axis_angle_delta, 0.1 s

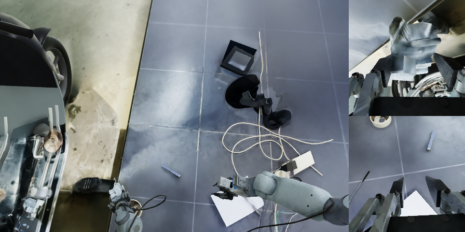R 343 -194 390, 12 56 -82, 97 -22 -1, 36. L 341 263 314, 55 37 -75, -61 79 -6, 62. Camera 79 -36 1670, 45 1 -89, -1 -100 -2

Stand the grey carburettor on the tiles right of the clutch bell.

right position: 0.0 0.0 0.0; rotation: 0.09 0.59 0.80 0.1; gripper: 3.6
left position: 1.7 -2.9 -0.5; rotation: 0.10 -0.11 -0.99 4.6; gripper: 2.0
